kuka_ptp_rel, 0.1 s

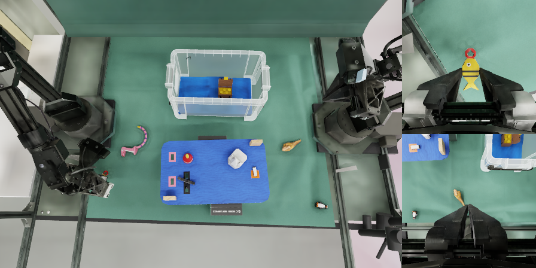R joints 16 -46 25 -6 86 14, -28 -272 311, 0 43 -91, 100 1 0, 0. L joints -70 -6 48 8 54 -141, -206 370 51, 15 -7 -99, -39 -92 1, 25. Camera -302 24 873, 30 2 -95, 2 -100 -1

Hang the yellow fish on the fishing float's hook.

L: PTP_REL {A1 0.44, A2 -0.44, A3 0.30, A4 -1.97, A5 -3.25, A6 3.43}
L: GRIP(0.0)
